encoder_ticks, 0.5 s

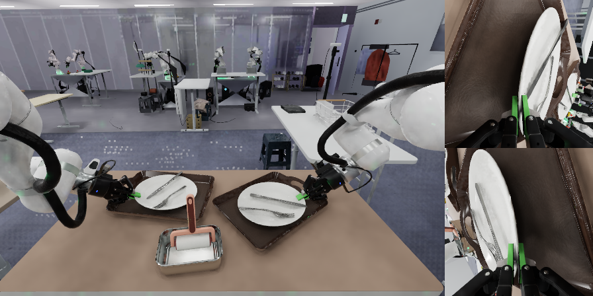R joints 15 21 -24 -118 59 103 -47, 530 -294 45, -7 79 -60, 4 -60 -80, 9. L joints -23 9 35 -137 -80 122 46, 535 354 46, 35 -71 -61, 28 -54 79, 8. Camera -113 -2 573, 90 2 -44, 2 -100 -1
2221,2284,1775,706,2716,3219,1512,9,1781,2148,2449,486,1132,3433,2576,8

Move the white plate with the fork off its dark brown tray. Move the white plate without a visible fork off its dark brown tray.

2137,2341,1799,751,2797,3065,1453,0,1851,2193,2455,487,1040,3245,2680,0
